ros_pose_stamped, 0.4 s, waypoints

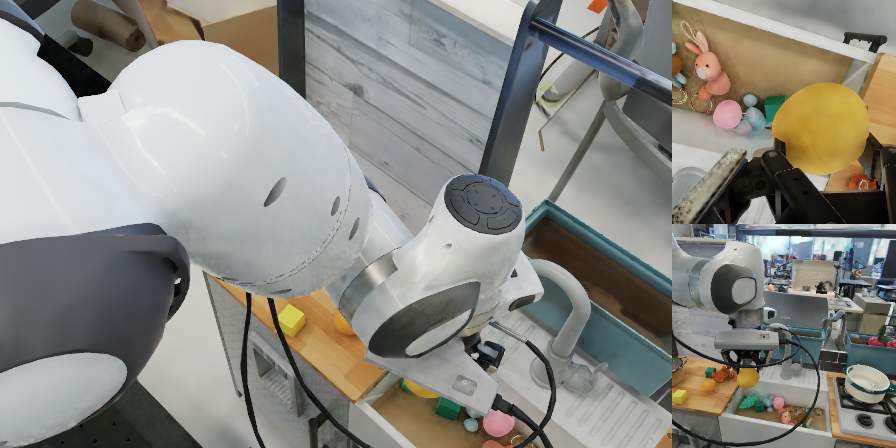R 608 -161 258, 1 2 -100, -33 94 1, 53. Camera 255 -349 1078, 41 42 -81, 71 -70 0
pose: {position: {x: 0.6081, y: -0.1613, z: 0.2585}, orientation: {x: -0.169, y: 0.986, z: 0.008, w: 0.008}}
gripper: {position: 0.0527}

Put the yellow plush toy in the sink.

pose: {position: {x: 0.6159, y: -0.1865, z: 0.1558}, orientation: {x: -0.154, y: 0.988, z: 0.006, w: 0.024}}
gripper: {position: 0.0128}
